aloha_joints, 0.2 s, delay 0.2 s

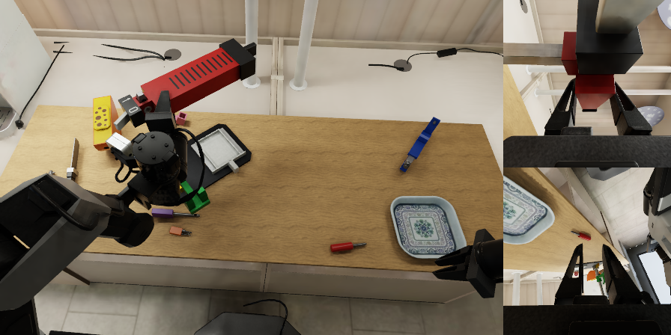R joints -20 105 -62 55 26 101, 232 -335 164, 6 48 -88, -84 49 21, 21. L joints -30 119 -46 -69 41 -93, 459 182 309, 98 17 1, -1 0 100, 38. Camera 40 -6 774, 53 4 -85, 7 -100 0
[-0.520, 2.069, -0.799, -1.211, 0.710, -1.627, 0.41, -0.344, 1.831, -1.076, 0.965, 0.446, 1.770, 0.23]

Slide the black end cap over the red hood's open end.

[-0.520, 2.058, -0.807, -1.165, 0.702, -1.601, 0.30, -0.344, 1.831, -1.076, 0.965, 0.446, 1.770, 0.24]
